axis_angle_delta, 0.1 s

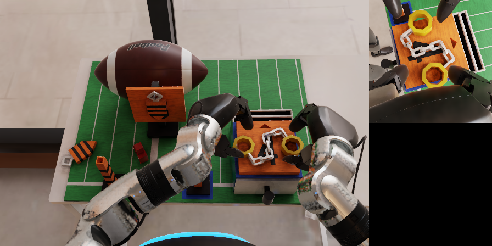R 325 -181 136, 19 47 -86, 95 -30 4, 55, tips -15 50 130, -17 114 128, -48 44 59. L 338 -92 137, -22 -54 -82, 93 -36 -1, 51, tips 12 56 125, 13 117 133, 47 44 55. Camera 3 -6 757, 52 3 -85, -3 -100 -5

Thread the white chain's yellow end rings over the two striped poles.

right position: 0.5 -0.7 0.0; rotation: 0.66 0.28 -0.70 4.2; gripper: 6.0; thumb: 0.0 0.0 0.0; index: 0.0 0.0 0.0
left position: 0.0 0.0 0.0; rotation: -0.76 0.63 0.16 0.1; gripper: 5.8; thumb: 0.0 0.1 0.0; index: 0.0 0.0 0.0
